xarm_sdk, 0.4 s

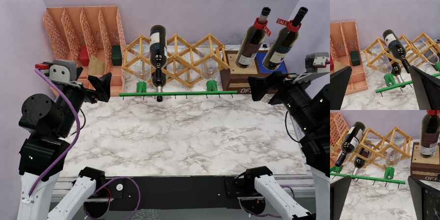R 218 -243 433, 96 27 -7, 25 -94 -22, 85. L 226 235 450, 96 -27 11, -28 -96 7, 86. Camera -170 42 941, 49 -1 -87, -1 -100 0
right.set_servo_cartesian([217.6, -243.1, 433.4, -108.7, -76.6, -56.2])
right.set_gripper_position(834)
left.set_servo_cartesian([225.9, 234.7, 449.5, 33.1, -82.8, 130.7])
left.set_gripper_position(850)

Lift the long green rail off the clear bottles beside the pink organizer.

right.set_servo_cartesian([251.7, -204.9, 370.5, -158.8, -77.0, 18.9])
right.set_gripper_position(618)
left.set_servo_cartesian([242.7, 252.5, 367.4, 30.2, -88.1, 137.5])
